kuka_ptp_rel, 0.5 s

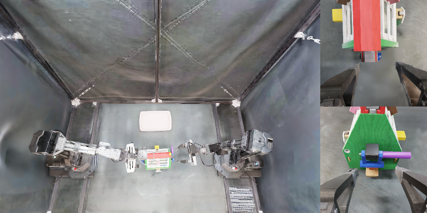R joints -18 -3 72 -31 -47 12, 26 -126 79, -10 90 -42, 99 12 1, 61. L joints -3 -9 37 7 35 -15, -11 101 119, 3 -44 -90, -100 -9 1, 60. Camera -208 8 1243, 44 -2 -90, 0 -100 3

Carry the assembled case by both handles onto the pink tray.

R: PTP_REL {A1 0.00, A2 0.00, A3 0.00, A4 0.00, A5 0.07, A6 0.00}
R: GRIP(61.5)
L: PTP_REL {A1 0.12, A2 2.29, A3 0.32, A4 0.40, A5 -2.41, A6 -0.22}
L: GRIP(60.6)
